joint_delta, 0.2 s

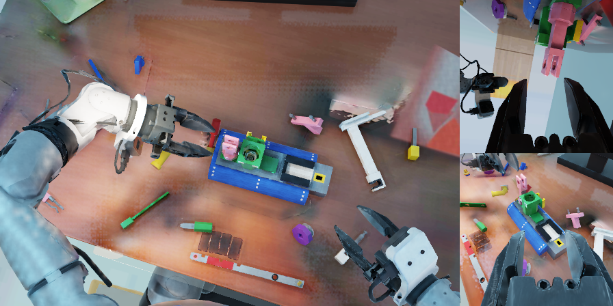R joints 7 -30 -29 -44 23 51 68, 222 -135 182, 54 77 -34, 82 -57 0, 39. L joints -87 66 -125 17 87 18 60, 294 94 123, 5 -90 -44, 96 16 -22, 36. Camera 97 3 961, 22 6 -97, 26 -96 0

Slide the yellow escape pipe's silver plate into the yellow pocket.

R500500500500500500500501 L579543526457367505519501
